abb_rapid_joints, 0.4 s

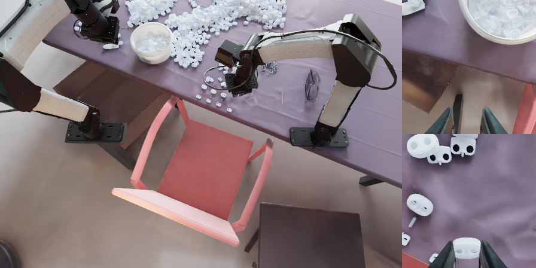R joints 62 103 67 -51 0 50, 154 -109 42, 3 6 -100, 21 -98 -5, 20. L joints -23 73 74 -74 -4 -14, 241 312 205, 29 -5 -96, -14 -99 1, 22. Camera -316 11 812, 37 1 -93, 3 -100 0
T_ROB_R: MoveAbsJ [62.3,102.8,67.4,-50.6,0.1,50.1], vmax, fine, tool0;
T_ROB_R: g_MoveTo 20.4;
T_ROB_L: MoveAbsJ [-22.7,73.2,74.1,-74.3,-3.7,-14.2], vmax, fine, tool0;
T_ROB_L: g_MoveTo 22.4;

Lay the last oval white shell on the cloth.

T_ROB_R: MoveAbsJ [63.9,109.3,70.4,-51.3,-0.1,88.7], vmax, fine, tool0;
T_ROB_R: g_MoveTo 13.1;
T_ROB_L: g_MoveTo 22.2;
